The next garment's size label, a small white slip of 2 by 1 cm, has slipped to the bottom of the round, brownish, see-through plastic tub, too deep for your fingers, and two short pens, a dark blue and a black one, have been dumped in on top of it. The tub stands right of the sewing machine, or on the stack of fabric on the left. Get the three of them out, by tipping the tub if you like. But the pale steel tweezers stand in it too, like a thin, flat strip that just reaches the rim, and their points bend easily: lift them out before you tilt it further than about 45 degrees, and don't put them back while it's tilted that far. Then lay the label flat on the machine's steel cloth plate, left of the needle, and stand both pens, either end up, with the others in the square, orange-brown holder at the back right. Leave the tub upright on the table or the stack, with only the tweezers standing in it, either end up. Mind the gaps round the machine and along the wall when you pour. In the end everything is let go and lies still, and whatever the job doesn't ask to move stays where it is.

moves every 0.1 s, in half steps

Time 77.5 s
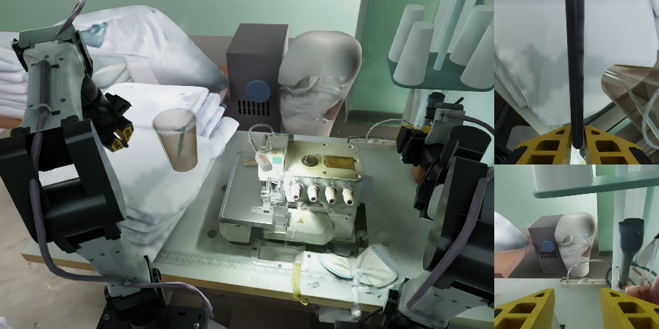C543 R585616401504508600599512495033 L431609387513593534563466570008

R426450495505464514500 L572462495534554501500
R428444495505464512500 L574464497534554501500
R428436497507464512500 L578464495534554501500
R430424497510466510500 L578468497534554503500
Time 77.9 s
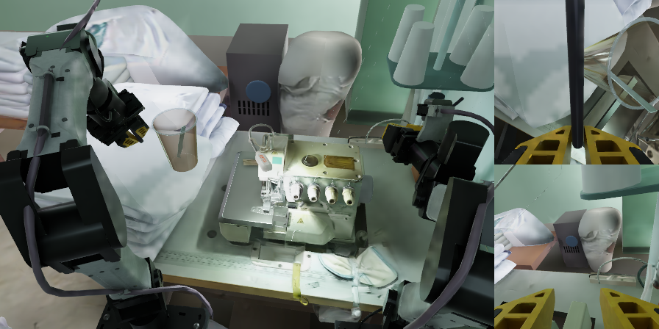C543 R575613399488509599598519510033 L440605387521588543579459546008

R430422497509466512500 L580470497534552503500
R430426495509466512500 L580472495534552503500
R432426495507466512500 L582474494534550501500
R432428493507464512500 L582474494534550501500
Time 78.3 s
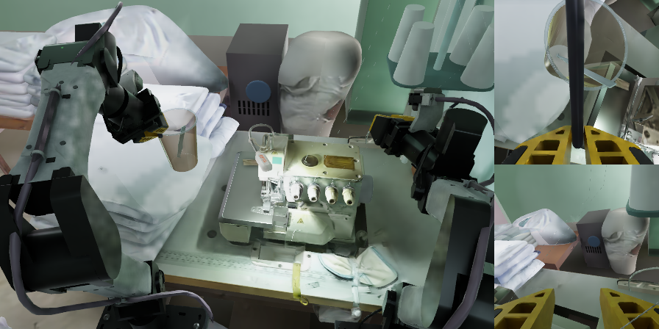C543 R566606398473507596594525524033 L451603389530581551588457518008

R432426493506464510500 L584476492532550501500
R430426491504464510500 L584476492532550503500
R429426489504466510500 L582476492532550503500
R429426487504466510500 L580476491534550503500
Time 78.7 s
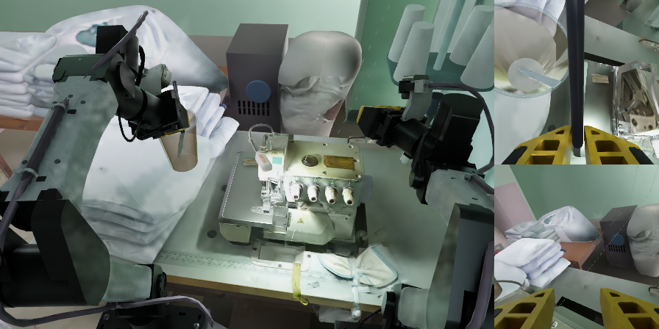C543 R557601397460507591588529537033 L461601390539575554591459492008

R431426485504466510500 L580478489532550503500
R431428485502466510500 L580478489532550503500
R433428485502466510500 L580476489532550503500
R433428483502466510500 L579478487532550503500
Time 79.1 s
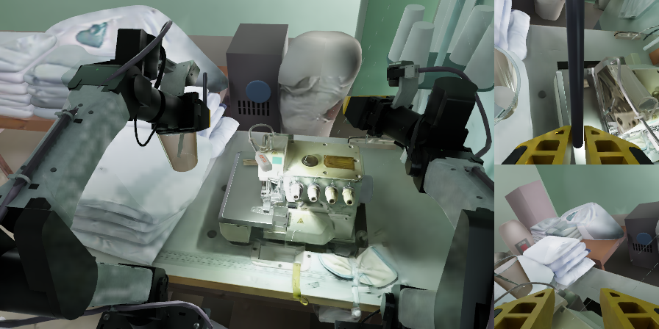C543 R546593395444505583579534551033 L474600392551567555586466462008

R433430483500466510500 L579476485532552503500
R433434485500466510500 L577476485532552503500
R435436485498466510500 L577476485534552503500
R435440487496466510500 L579480487532552503500
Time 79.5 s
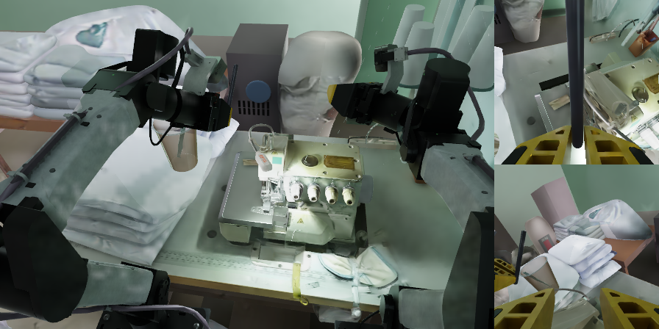C543 R537585393432502573568538563033 L486596393561559552575478437008

R439444487496468510500 L575486485528550503500
R447448486496472508500 L565488485524544503500
R455454488496476508500 L555488484520540503500
R470464491498484506500 L539488484516528501500
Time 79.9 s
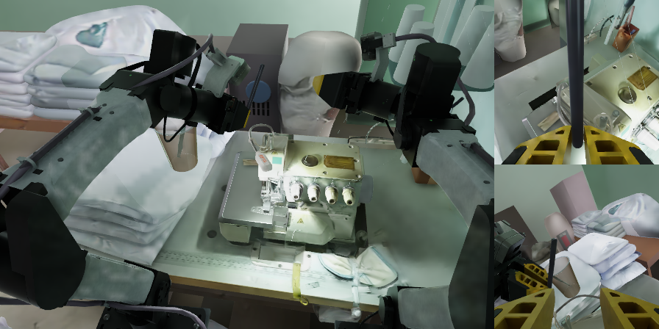C543 R529580392423501564559542570033 L495596393569556546562487423008

R474466493498486506500 L535484486514526499500
R476466493500486504500 L533480487514524497500
R476464495500486504500 L535482486514524497500
R476464493500486504500 L533478487514522495500
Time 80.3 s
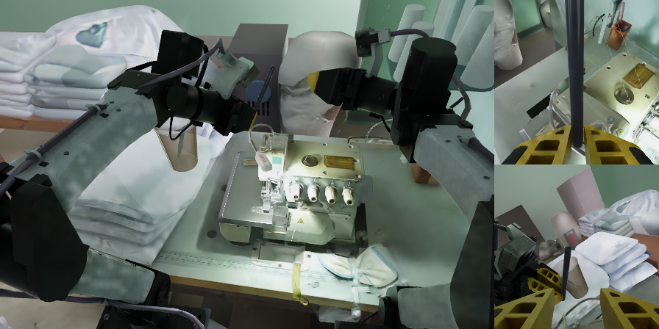C543 R527578391420500560555543572033 L499597393571555543556493417008

R476468493500486504500 L533476487514522495500
R476468493500486504500 L531478487512522495500
R478468495500488504500 L531478487512520495500
R484470495502490502500 L525476487510518496500
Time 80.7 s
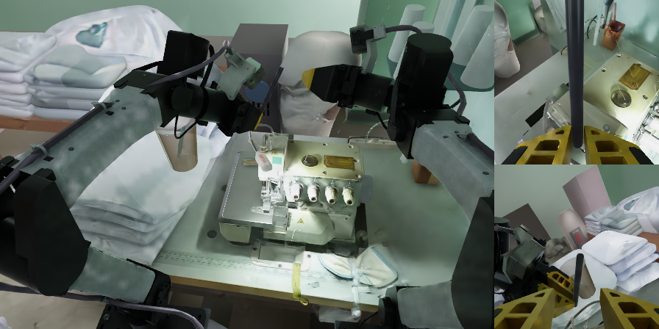C543 R524577391418500557551545573033 L502597393573555541551496414008

R488472497502492502500 L519474485508514494500
R492476496502494502500 L515474487506512494500
R492478498 L513472487506510494500
R492478496 L513472487506510494500
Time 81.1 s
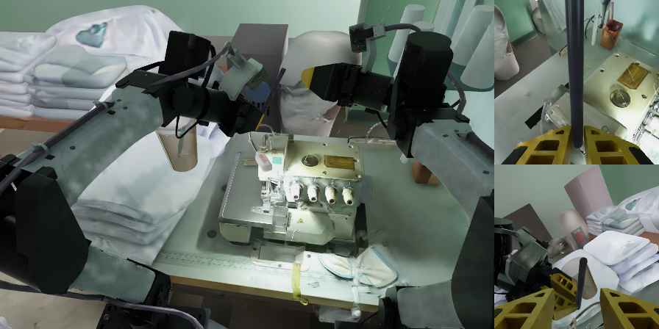C543 R524576390417500556550545574033 L502597393574555540549497413008

R492478498 L513472487506510494500
R494482496 L512474489506508494500
R496490498 L508474492506504494500
R498496500 L504480496504502496500
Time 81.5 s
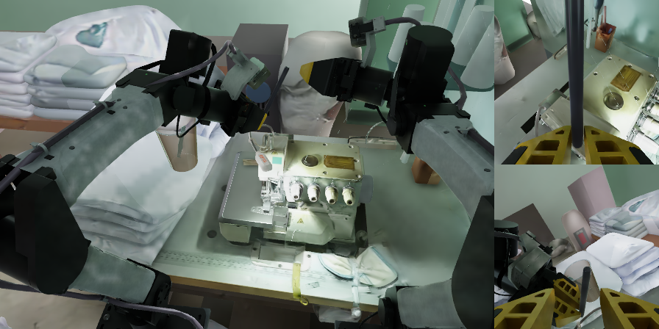C543 R523574390416498555548544575033 L504596392576553538546497411008

L502482498
L500486498
L498494498
hold
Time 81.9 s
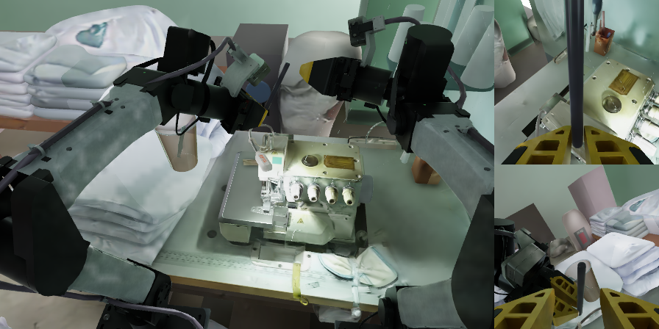C543 R523573390416499554548545575033 L504594392577551538546498411008

hold
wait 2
R490502506498502502500
R479504515496502504500
R473502521496504506500
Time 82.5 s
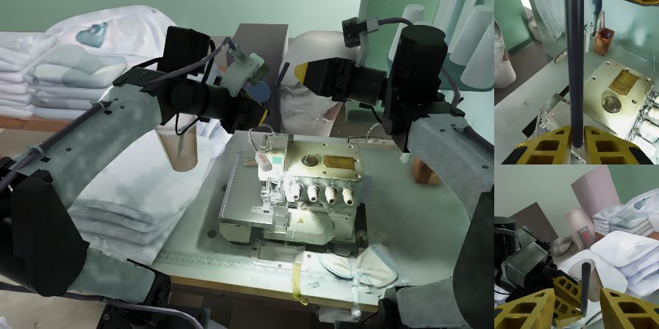C543 R520574390415498552546546576033 L504593392577551538546498411008

R479500527498508506500
R487496527500510504500
R491496524500510502500
R493494522500510502500
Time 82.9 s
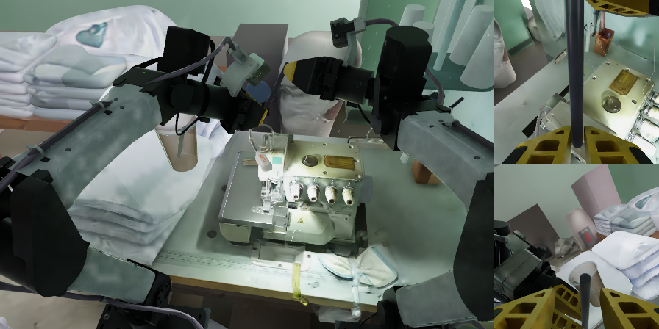C543 R516575393415498552545548575033 L504593392577551538546498411008

R493494520502508502500
R493496520502508502500
R493496520502508502500
R497496516502508502500
